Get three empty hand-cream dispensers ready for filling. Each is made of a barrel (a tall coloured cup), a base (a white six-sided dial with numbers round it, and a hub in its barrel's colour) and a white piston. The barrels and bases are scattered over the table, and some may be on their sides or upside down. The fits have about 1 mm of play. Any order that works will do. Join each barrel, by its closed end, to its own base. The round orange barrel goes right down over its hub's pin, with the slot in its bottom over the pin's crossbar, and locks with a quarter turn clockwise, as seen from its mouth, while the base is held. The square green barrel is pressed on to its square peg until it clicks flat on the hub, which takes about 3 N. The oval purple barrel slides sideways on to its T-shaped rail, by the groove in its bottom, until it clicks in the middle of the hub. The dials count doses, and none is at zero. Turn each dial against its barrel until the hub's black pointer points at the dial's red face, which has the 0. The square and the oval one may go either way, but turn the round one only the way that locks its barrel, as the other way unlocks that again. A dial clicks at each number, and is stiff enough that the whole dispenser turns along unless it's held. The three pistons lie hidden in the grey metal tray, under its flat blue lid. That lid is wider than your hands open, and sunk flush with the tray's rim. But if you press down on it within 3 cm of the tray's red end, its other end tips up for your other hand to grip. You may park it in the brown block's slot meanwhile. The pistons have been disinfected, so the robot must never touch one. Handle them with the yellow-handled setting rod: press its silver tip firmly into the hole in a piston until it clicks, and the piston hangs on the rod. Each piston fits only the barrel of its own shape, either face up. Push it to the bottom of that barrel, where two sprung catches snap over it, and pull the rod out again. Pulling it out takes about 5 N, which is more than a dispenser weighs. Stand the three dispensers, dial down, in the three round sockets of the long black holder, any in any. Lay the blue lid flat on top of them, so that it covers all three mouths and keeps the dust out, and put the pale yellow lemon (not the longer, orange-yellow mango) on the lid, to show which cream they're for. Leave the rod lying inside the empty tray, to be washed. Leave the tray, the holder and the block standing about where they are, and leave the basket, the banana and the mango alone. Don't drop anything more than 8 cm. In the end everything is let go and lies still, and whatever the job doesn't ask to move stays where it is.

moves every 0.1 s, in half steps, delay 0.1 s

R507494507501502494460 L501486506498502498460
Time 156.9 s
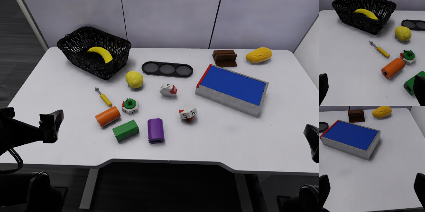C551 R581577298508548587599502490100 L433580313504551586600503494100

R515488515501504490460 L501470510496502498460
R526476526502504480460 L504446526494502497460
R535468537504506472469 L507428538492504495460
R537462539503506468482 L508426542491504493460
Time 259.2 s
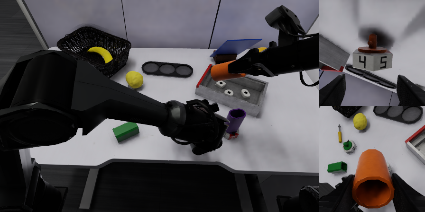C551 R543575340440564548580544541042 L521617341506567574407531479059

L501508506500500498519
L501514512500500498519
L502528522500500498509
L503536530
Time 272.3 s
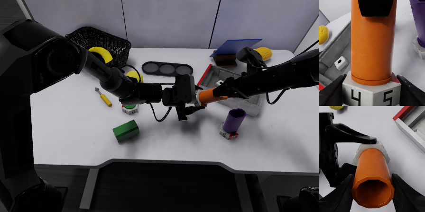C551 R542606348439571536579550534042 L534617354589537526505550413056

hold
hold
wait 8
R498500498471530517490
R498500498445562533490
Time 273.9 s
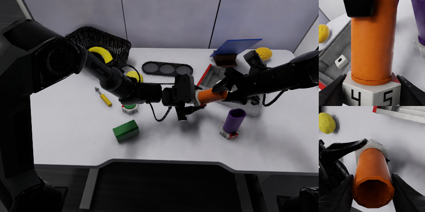C551 R542606348440571537567570475042 L534617354589538527505550413056

R500498498416596553490 L502496498
R500498498416596553490 L502496498
R500496498416596553490 L502496498
R500496498416596551490 L502496498
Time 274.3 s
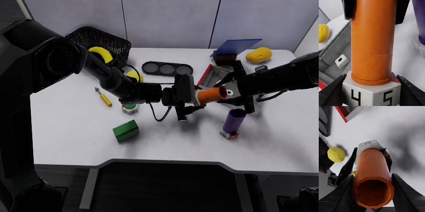C551 R542606348440571537518557420042 L534617354589538527505550413056

R500496498416596551490 L502496498
R500496498416596551490 L502496498
R500496498416596551490 L502498498
R500496498418596551490 L502496498
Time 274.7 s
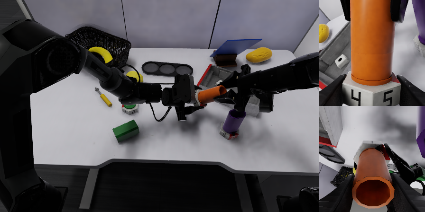C551 R541606348439571536453505412042 L534617354589538527505550413056

R500496498445566535490 L502496498
R500496498471534519490
R500494500485518509490 L502496500
R502494502487518509490 L502496502
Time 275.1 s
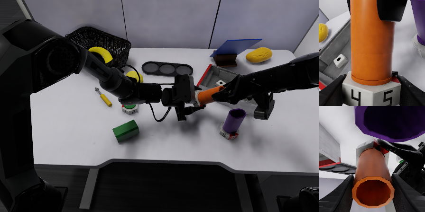C551 R541606347440571536437484424042 L534617354589538526505549413056

R502494502487518509490 L502496502
R500494502487518511490 L502496502
R500494502487516509490 L502496502
R500496502489516509490 L502498502
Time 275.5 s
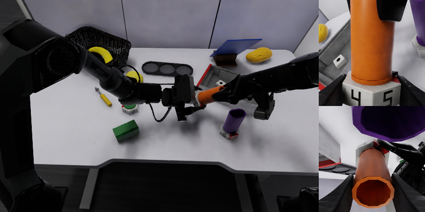C551 R541606347440572536436484425042 L534617353589538526505548413056

R500496502489514509490 L500498502
R500496502489514509490
R500496502489514509490
R500496502491512509490 L500498504502500500521
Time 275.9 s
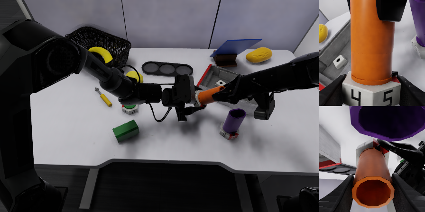C551 R541606347440572536435483426042 L534617353589538526505548413056

R500496504491512509490 L500498504502500500521
R498496502493510507490 L500498504500500500516
L487522513495494508500
R502500500508492495490 L479538516493492513500
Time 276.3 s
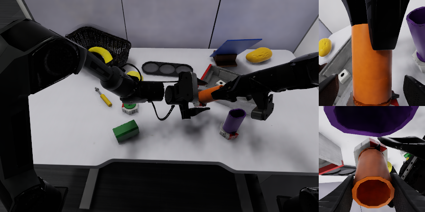C551 R541606347439571536430473434042 L537612352592531524504552415075

R502500500508490495490 L481536514493492513500
R502500500506492496490 L485528509495494508500
R500500498504494498490 L490520505495496506500
L494514501
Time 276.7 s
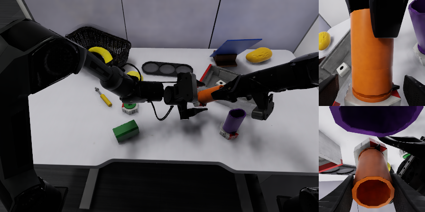C551 R541606347439571536431476432042 L536614353590535526504551414075

L488508497
L480502496
L465492495500498502500
L453480496502496502500
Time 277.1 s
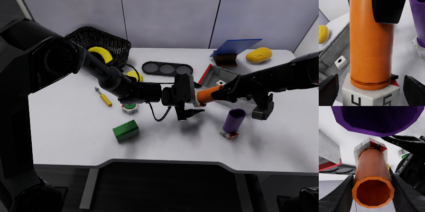C551 R541606347439571536432477430042 L532617353588539527505548413075

L447470509506490503500
L442470521509484507500
L437478538509476515500
L434484554508468519500
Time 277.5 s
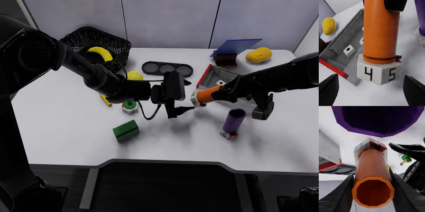C551 R541606347439571536432477430042 L524614355585541533509550414075

R496498500500496498490 L429488558506462522500
R492498499500492496490 L423490557504460524500
R492498501500494498490 L445490537503474516500
R484494499502486496490 L442492527499474516500
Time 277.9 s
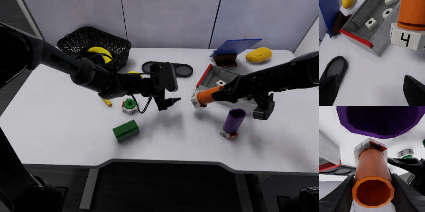C551 R541606347439572535433478429042 L512613364571550550519554418075

R474492496501478494490 L432492524496470518500
R476492496501480494490 L445492519497476514500
R473494492501474490490 L439494511493476515500
R471494490503468486490 L428496504489474517500
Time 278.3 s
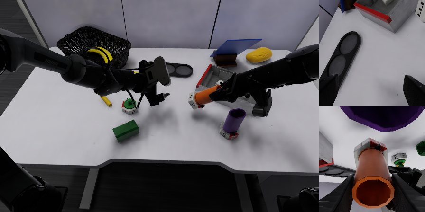C551 R538605346439574528442481421042 L502613368557558558527553420075

R475494494503474490490 L442496501493480513500
R477494492503472488490 L437498493489478513500
R475496492503468484490 L430500484483476515500
R479496494503474486490 L444498485487480513500
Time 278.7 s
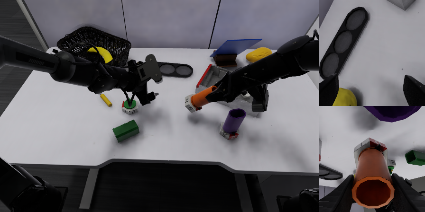C551 R535605345440577520453486413042 L492613368545566561533551421075

R483498493503474484490 L443500471483480512500
R484498495504472482490 L438502459477480510500
R486496497503476486490 L451502464481484508500
R488496497505474484490 L456506454477486508500
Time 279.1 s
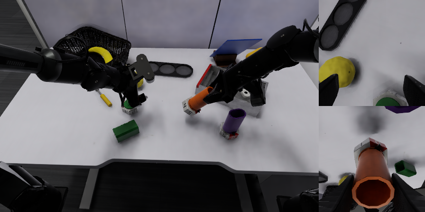C551 R533605344445583511468491406042 L482614364532575558540544420075

R488496499504472480490 L455508442470486507500
R490496499504478482490 L463506449476490506500
R492496503506476479490 L471510438472494506500
R494496504506474477490 L472514430468494505500
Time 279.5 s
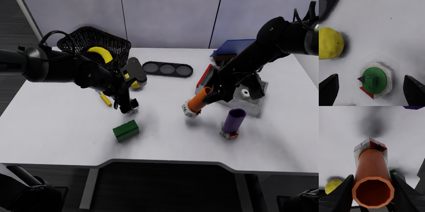C551 R532604343453588505483496402042 L475615354524585547545533417075

R494496504506478481490 L479510440474496504500
R497498506506478477490 L482512433470496503500
R499500510508476473490 L486514425466498501500
R499498510506482477490 L491510439472500500500
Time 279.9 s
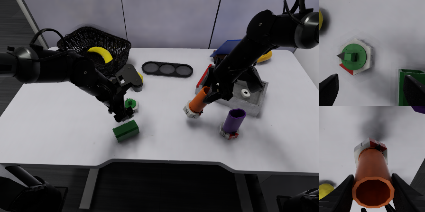C551 R532604343463593501495499400042 L472617345521592534549520415075

R501504514506480475490 L493506436474502500500
R502508518506478471490 L496504434474502498500
R499506516506482477490 L498500450480502500500
R502512520506484475490 L499498462484504499500
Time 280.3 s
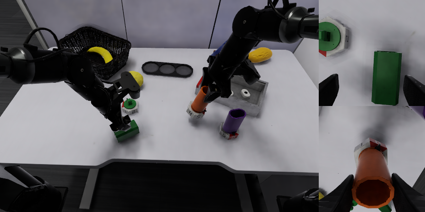C551 R533606345477597499508501400042 L470619335521596519550507414075

R502520524506482471490 L501498470488504499500
R500528522506482471490 L502496480494504497500
R500528518504486478490 L503494488
R499524516505492484490 L501494494
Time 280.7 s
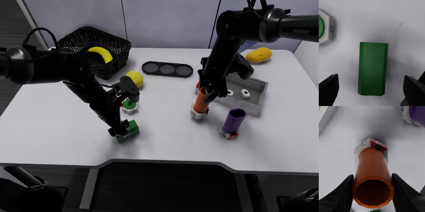C551 R534611348493600498520499402042 L470619331522597513550500413075

R497512512505496492490 L502496496
R495510508504498496490 L500496496
R493510509 L500496496
R491512509 L500496496
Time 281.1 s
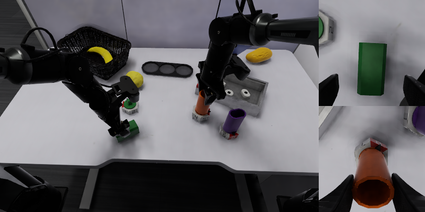C551 R534613348497600497521497402042 L470619331522597513549500413075

R491514509506498499490
R491510509506498499490
R493510509506498499490
R495512506
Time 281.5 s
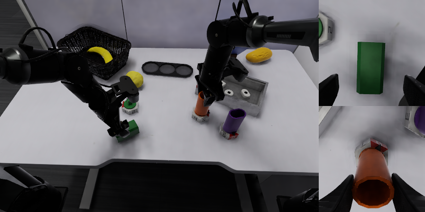C551 R534615349498600497522497402042 L470619330522597513549500413075

R495510506
R494508504
R496506502
R496506502
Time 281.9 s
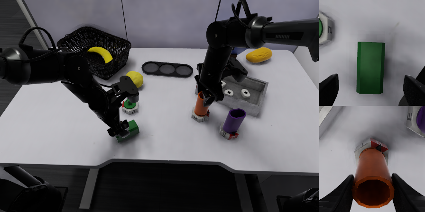C551 R534616349498600497522498402042 L470619330522597513549500413075

R496504502
R496504502
R498504502
R498504500
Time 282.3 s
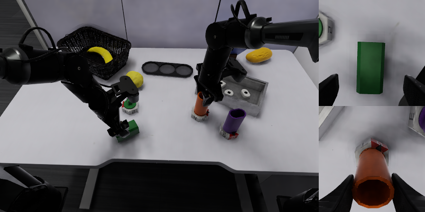C551 R534616350498600499522499403042 L470619330522597513549500413075

R500504500
R500504500
R500504500 L500510500500500500486
R500504500 L502518502500500500486
